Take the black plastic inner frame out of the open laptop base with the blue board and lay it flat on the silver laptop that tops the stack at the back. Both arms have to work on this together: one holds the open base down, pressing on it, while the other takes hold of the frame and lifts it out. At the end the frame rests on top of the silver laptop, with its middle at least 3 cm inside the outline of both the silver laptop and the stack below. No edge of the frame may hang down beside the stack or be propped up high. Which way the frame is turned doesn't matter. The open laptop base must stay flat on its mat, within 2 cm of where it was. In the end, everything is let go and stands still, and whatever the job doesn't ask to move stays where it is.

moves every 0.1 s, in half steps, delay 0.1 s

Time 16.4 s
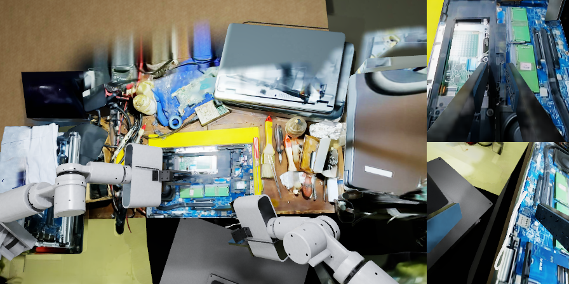C577 R472720222429570494464472589094e567625185 L446717254564577499503497400021e333664227

L504484505508500500490
L503486516
L504490526
L506490527
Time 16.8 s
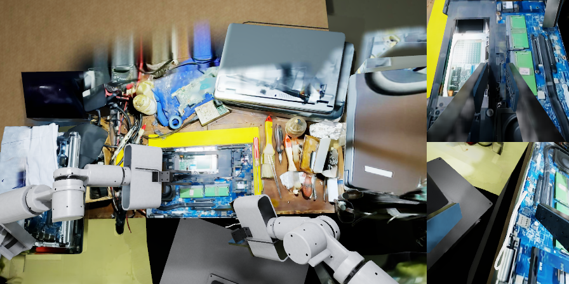C577 R472720222429570494464472589094e567625185 L447714256564577502502501400021e334663228

L505492517
L503492518
L503490524e514500506
L506486527500498500490e517498507
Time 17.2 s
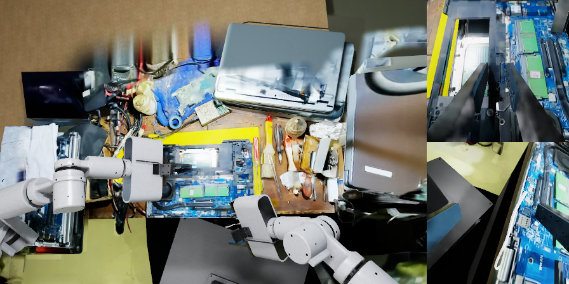C577 R472720222429570494464472589094e567625185 L448712261564577502502501400021e336662230

L508486525
L506486525502498499490
L503492516
L514470531500494500490
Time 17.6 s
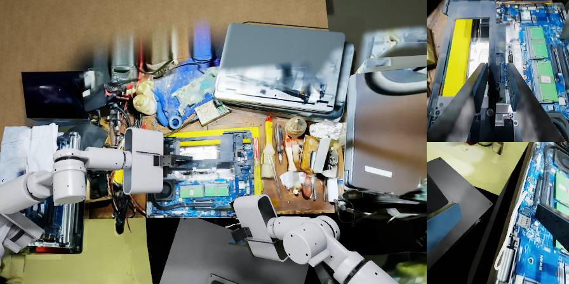C577 R472720222429570494464472589094e567625185 L449710265564577503503501400021e339660232

L524444551500490500490
L531426555502488499490
L533424546500486500490
L534422538500482500490
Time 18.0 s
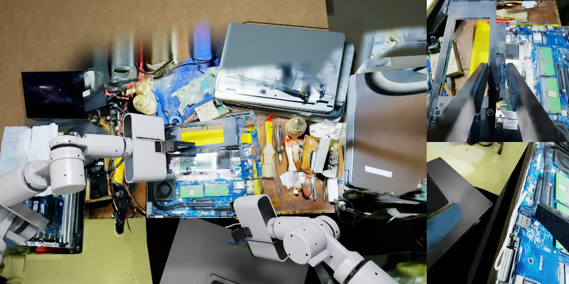C577 R472720222429570494464472589094e567625185 L454697275563577508513500401021e346654237

L533422532502480499490
L520454517502490499490
L506486505
hold
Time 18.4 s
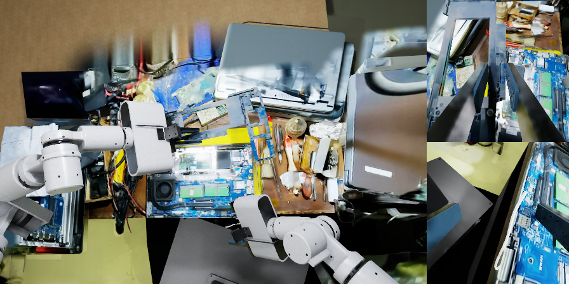C577 R472720222429570494464472589094e567625185 L459686280563577514521501402021e352649241

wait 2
L504500505500498500490e504500501
L511502515500494500490e513500502
L520504532498488499490e524498503
L531504547497484497490e537498505
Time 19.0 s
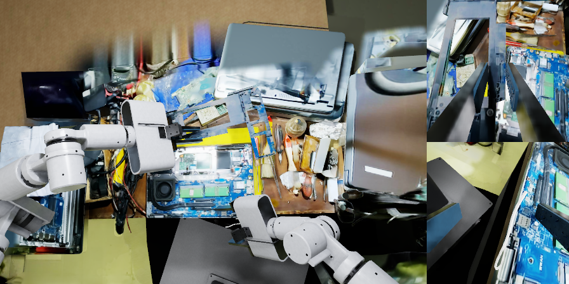C577 R472720222429570494464472589094e567625185 L460687282562577516525500403021e354649241

L541506559496480495490e548496506
L545508566496478495490e558494505
L551510570497476497490e566490505
L553514570497474497490e574486503
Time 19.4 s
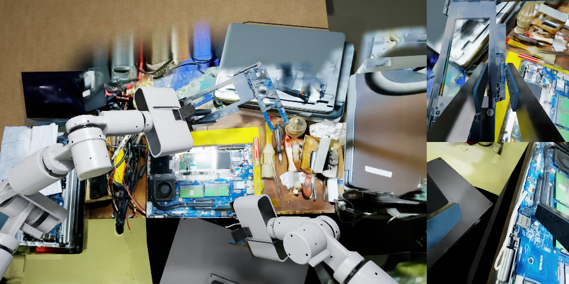C577 R472720222429570494464472589094e567625185 L469690297560576525542496409021e366648242

L552514568498472499490e577484499
L550516562498474499490e580480496
L550516556500476500490e581478492
L546518549501476502490e582476488
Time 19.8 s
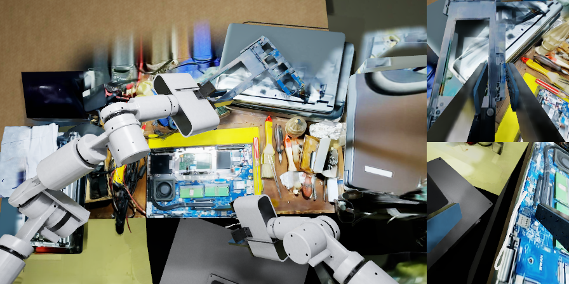C577 R472720222429570494464472589094e567625185 L478694310555576534557494418021e380644241

L543516539501478502490e579472484
L538516530501480502490e574472482
L532514524503482503490e569472479
L528510517504486505490e563472479
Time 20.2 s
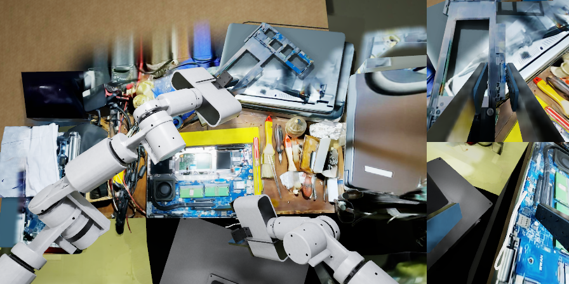C577 R472720222429570494464472589094e567625185 L487698319547577544572496430021e398638237

L524508509504490505490e556474479
L520504504503490503490e546478480
L513504502503492503490e537482483
L511502501503496503490e525486486
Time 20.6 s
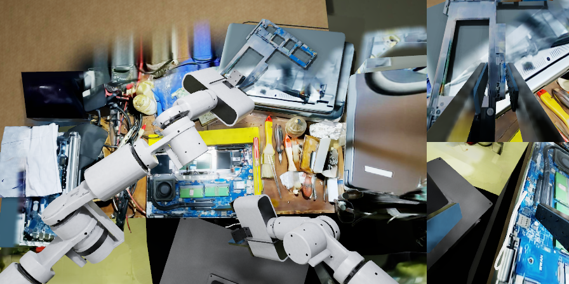C577 R472720222429570494464472589094e567625185 L490700320541577549577500436021e408634233

L506502500e516492491
L504498499e505498496
hold
hold
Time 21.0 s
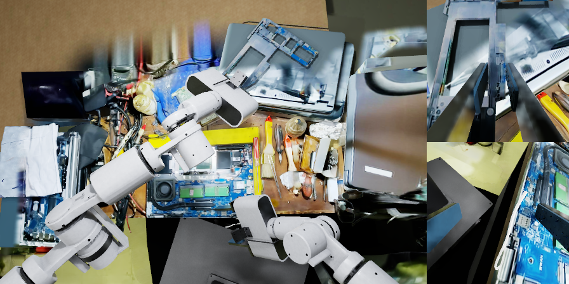C577 R472720222429570494464472589094e567625185 L492700320540577550577502436021e411632232

hold
hold
L501502502
L501504502
L500504500
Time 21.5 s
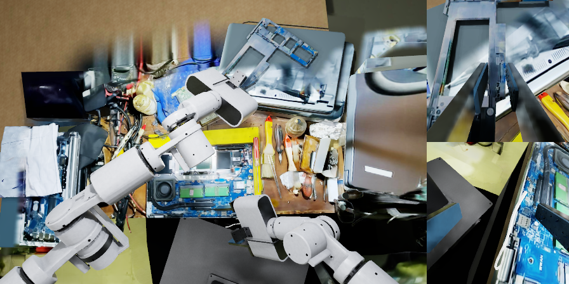C577 R472720222429570494464472589094e567625185 L491701320539577550577502436021e411632232

L502504499500498500490
hold
L500504500
L500504500
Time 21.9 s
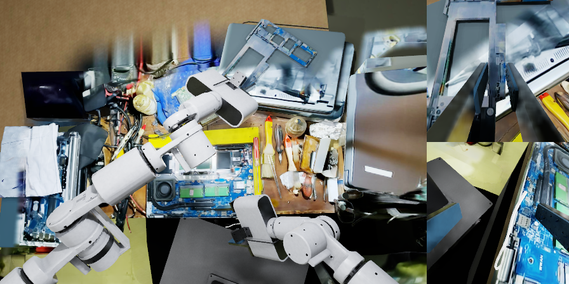C577 R472720222429570494464472589094e567625185 L491701320539578550578502437021e412632231

L500504500
L500504500
L500506500
L500506500
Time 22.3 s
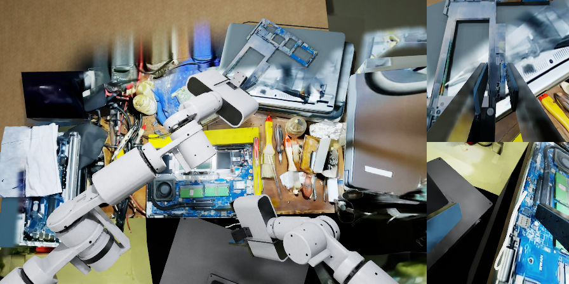C577 R472720222429570494464472589094e567625185 L491701320539577550578501437021e412632231

L502504499
L500504500
L500504500
L500504500
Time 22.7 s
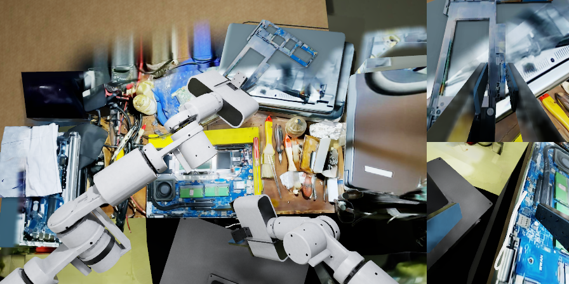C577 R472720222429570494464472589094e567625185 L491702320539577550578501437021e412632231

L500504500
L500504500
L500506500
L500500500
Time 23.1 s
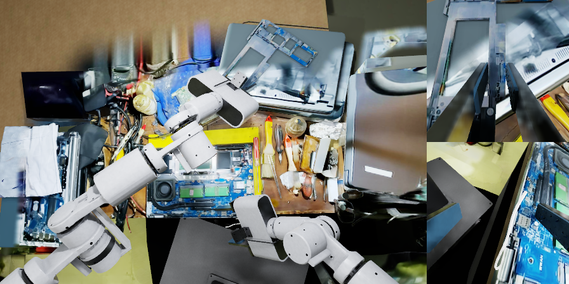C577 R472720222429570494464472589094e567625185 L491702321539577551578502437021e412632231

L500500500
hold
hold
hold
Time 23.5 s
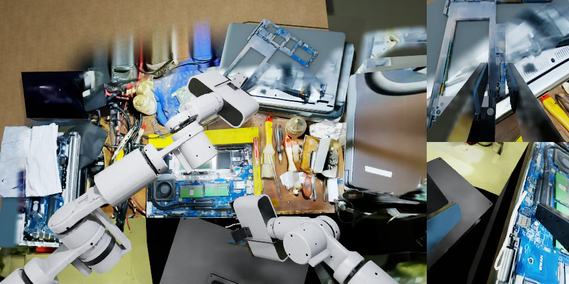C577 R472720222429570494464472589094e567625185 L491702321539577550578502437021e412632231

L500500500500500500518
L500500500500500500518
L498488501500500500513
L499478498
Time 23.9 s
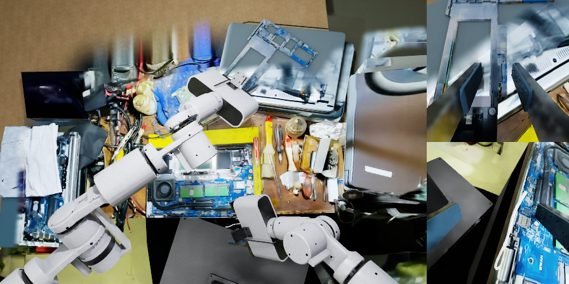C577 R472720222429570494464472589094e567625185 L491702321539577550578502437038e411632231

L490456486
L478438477
L465434469
L462434459
